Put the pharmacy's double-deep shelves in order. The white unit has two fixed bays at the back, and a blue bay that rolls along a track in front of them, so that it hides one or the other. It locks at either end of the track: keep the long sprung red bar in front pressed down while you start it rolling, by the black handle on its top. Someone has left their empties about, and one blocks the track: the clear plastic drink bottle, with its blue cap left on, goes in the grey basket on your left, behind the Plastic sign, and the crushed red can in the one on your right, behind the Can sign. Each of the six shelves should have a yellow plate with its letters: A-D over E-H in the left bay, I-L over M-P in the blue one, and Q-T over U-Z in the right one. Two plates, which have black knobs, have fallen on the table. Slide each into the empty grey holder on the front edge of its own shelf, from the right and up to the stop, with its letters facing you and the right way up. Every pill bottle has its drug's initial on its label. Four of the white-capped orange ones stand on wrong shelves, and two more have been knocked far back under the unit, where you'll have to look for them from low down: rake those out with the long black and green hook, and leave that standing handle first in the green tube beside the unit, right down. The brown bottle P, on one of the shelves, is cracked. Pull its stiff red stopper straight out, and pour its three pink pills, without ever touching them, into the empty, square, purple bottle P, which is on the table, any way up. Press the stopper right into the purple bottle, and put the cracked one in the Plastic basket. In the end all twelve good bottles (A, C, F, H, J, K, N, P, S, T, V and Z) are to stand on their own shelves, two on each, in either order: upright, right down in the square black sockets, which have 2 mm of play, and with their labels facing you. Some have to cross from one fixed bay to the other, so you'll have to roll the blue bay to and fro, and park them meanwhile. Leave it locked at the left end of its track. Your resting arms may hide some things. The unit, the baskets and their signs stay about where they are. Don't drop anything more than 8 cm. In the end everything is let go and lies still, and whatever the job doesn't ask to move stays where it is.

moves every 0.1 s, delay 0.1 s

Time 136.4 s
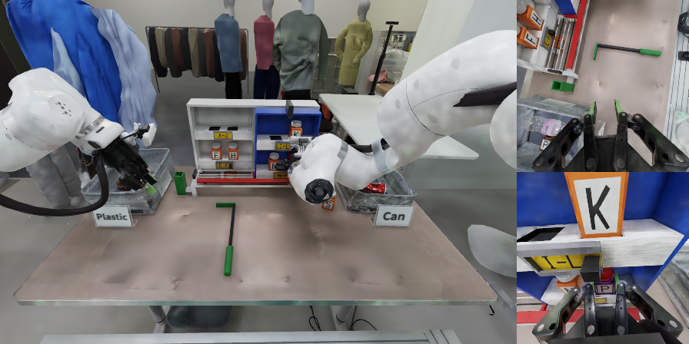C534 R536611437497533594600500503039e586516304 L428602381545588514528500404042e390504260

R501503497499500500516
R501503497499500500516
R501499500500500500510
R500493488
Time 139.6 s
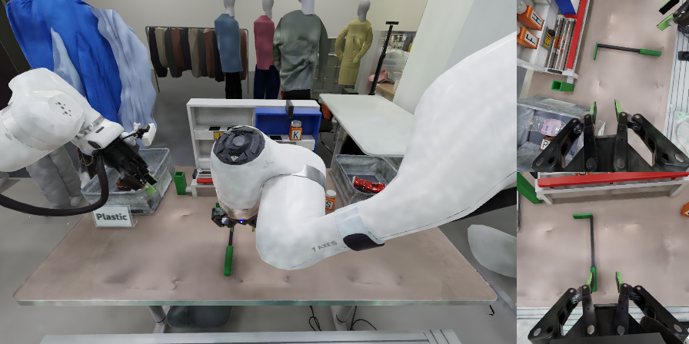C534 R492616352499593537600500503050e589506277 L428602381545588514528500404042e390504260

R491507488495500499500
R491510488494500500500
R488512486493499500500
R493506493496500500500
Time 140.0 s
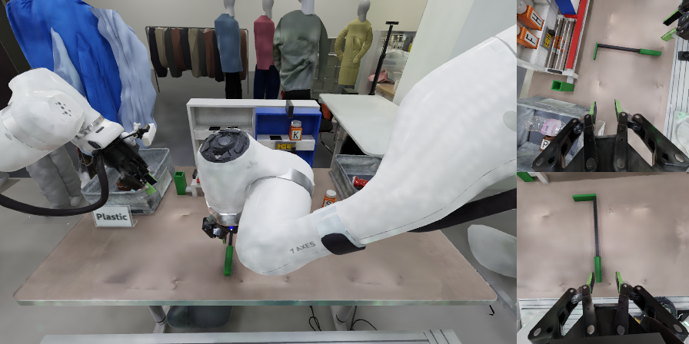C534 R489619347499595531600500503050e587507279 L428602381545588514528500404042e390504260

R496504495497500500500
R496506494497500500500
R495508493496500500500
R496506495497499500500
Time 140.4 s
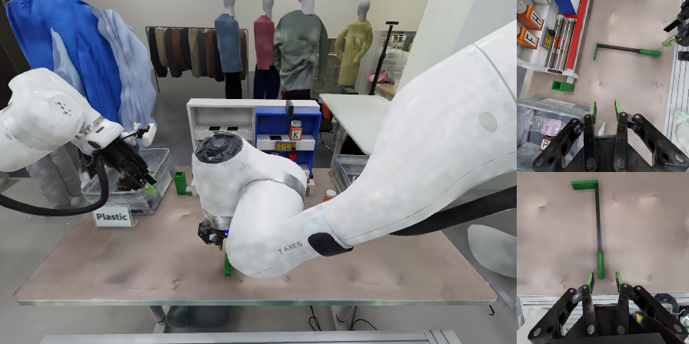C534 R487623344499597525600500502050e584508280 L428602381545588514528500404042e390504260

R497504496497499500500
R497504496
R496505496498500500500
R496504497498500500500
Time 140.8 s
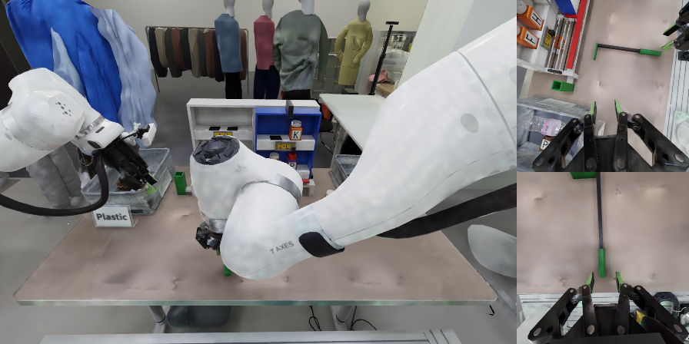C534 R486624343499597523600500503050e583508281 L428602381545588514528500404042e390504260

R498502498
hold
hold
hold
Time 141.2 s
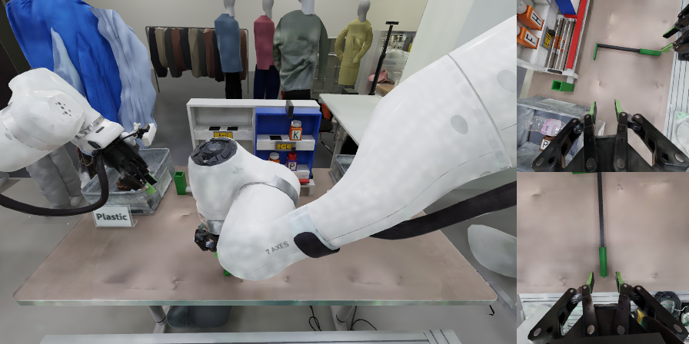C534 R485625342499598521600500503050e582509282 L428602381545588514528500404042e390504260

R499509503
R497520506
R497526507
R497523507501501500500
R499516505
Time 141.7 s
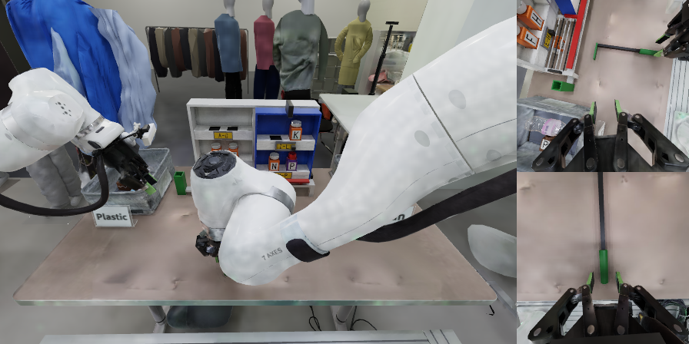C534 R484633344500598520600500503050e578511285 L428602381545588514528500404042e390504260

R499515505
R499512504
R499508503
R499503502500500500460
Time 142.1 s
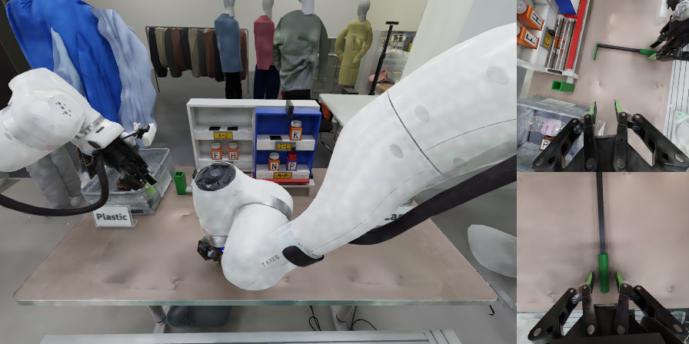C534 R484639345500598521600500502050e575513288 L428602381545588514528500404042e390504260

R499502502500500500460
R499501502500500500460
R499500501500500500463
R499500500500500500473
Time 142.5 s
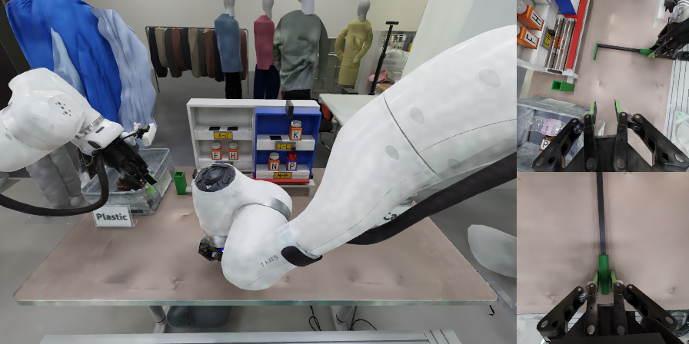C534 R484640345500598521600499502024e575513288 L428602381545588514528500404042e390504260

R500500500500500500480
R500500500500500500480
R500500500500500500480
R500488500
R500475500
R506467502
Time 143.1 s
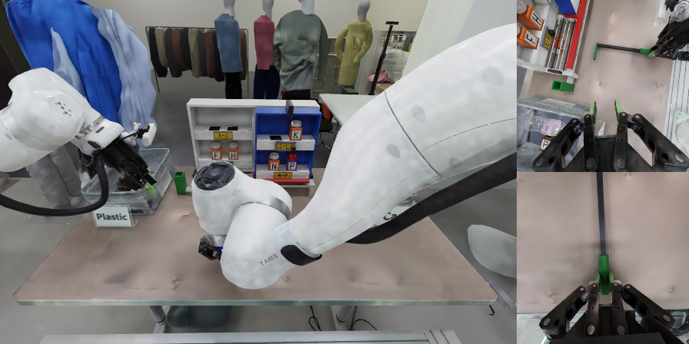C534 R484636346500598521600500502021e577512287 L428602381545588514528500404042e390504260

R512470503
R521486508
R527495510
R518500506
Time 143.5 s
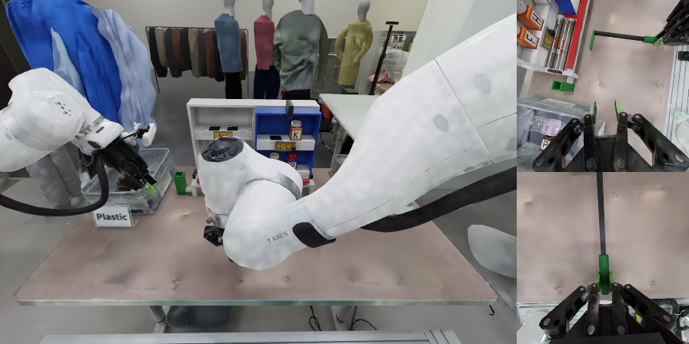C534 R490628348501598521600499502021e582509284 L428602381545588514528500404042e390504260

R514498505
R514498504
R520498507500499501490
R512498504
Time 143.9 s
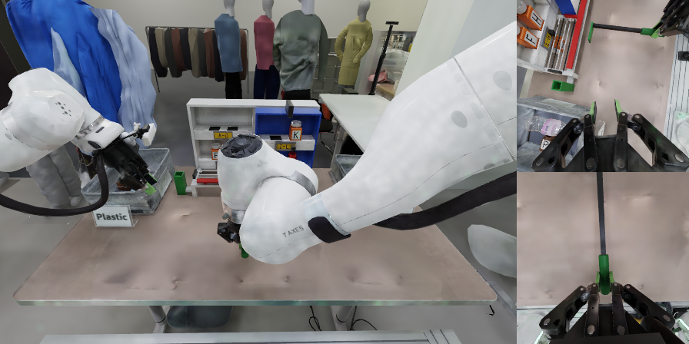C534 R497628351501598521600499502021e585508282 L428602381545588514528500404042e390504260

R508499502
R507499502
R509499504
R508499503
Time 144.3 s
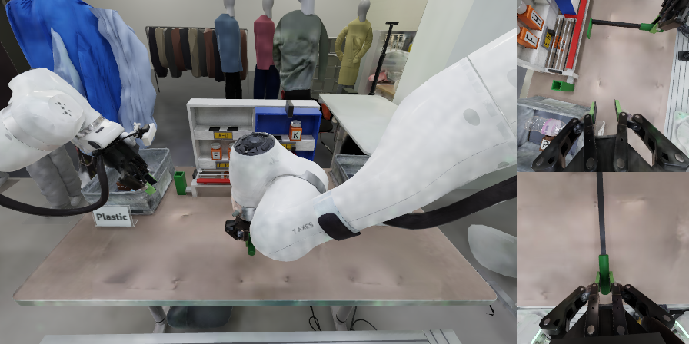C534 R500628353500598521600500503021e587507281 L428602381545588514528500404042e390504260

R507499502
R507498502
R508498502
R506499501
